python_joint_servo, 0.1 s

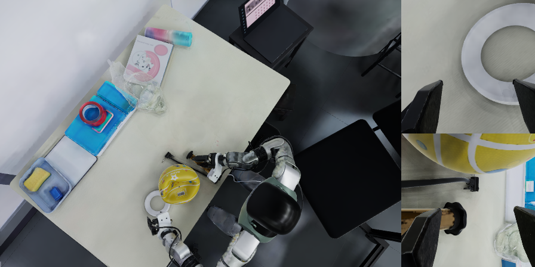R joints -26 -41 50 -27 -39 33 22, 303 -28 90, 74 49 -46, 51 4 86, 58. L joints -9 70 -24 3 -32 11 -10, 320 263 51, 77 -16 -62, -50 -76 -41, 56. Camera 194 104 1284, 14 -20 -97, -82 -58 0
right.servo_j([-0.456, -0.713, 0.868, -0.463, -0.675, 0.577, 0.382])
right.gripper.move(0.058)
left.servo_j([-0.166, 1.221, -0.425, 0.054, -0.564, 0.196, -0.182])
left.gripper.move(0.056)

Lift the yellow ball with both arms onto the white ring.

right.gripper.move(0.059)
left.servo_j([-0.086, 1.317, -0.410, -0.045, -0.450, 0.062, -0.134])
left.gripper.move(0.061)
